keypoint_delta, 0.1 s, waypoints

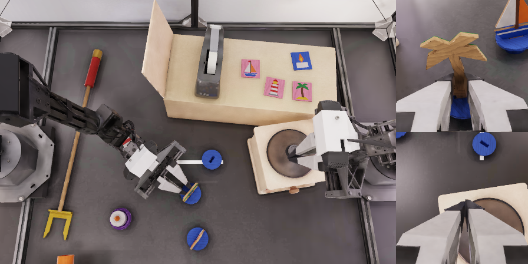R 194 544 123, -57 82 0, -1 -1 100, 0. L -17 744 87, 77 29 -57, -63 19 -75, 8. Camera 795, 1 95 30, 100 -1 0

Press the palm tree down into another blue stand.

R500500500500500500500500500 L502509502505496506495500494
